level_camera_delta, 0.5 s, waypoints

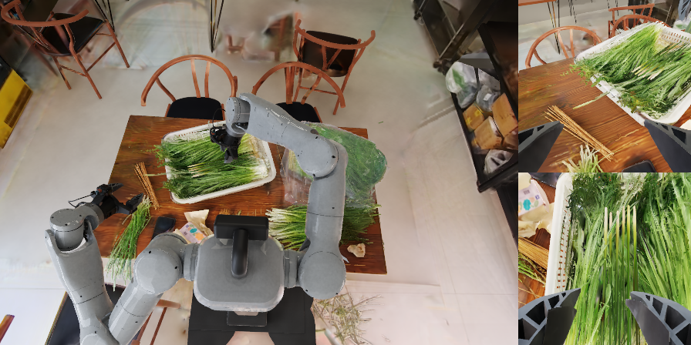R -110 975 591, -32 94 -9, -29 -1 96, 49. L -433 961 433, 33 59 74, 91 3 -42, 79. Camera 1213, 2 88 47, 100 -2 0

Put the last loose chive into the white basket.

done
